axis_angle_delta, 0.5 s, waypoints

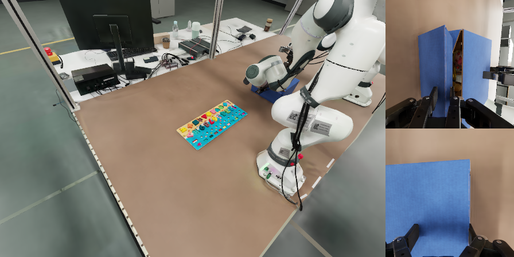R 367 -86 117, -1 23 -97, 4 -97 -23, 80. L 356 114 108, 4 -81 -58, 3 -58 81, 24. Camera -58 1153 752, 48 -46 -75, -63 -77 8

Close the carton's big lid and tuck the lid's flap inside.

right position: -0.2 0.0 -0.5; rotation: -0.73 0.65 0.24 0.4; gripper: 8.0
left position: -0.1 -0.7 0.1; rotation: 0.58 0.65 0.50 0.8; gripper: 2.3
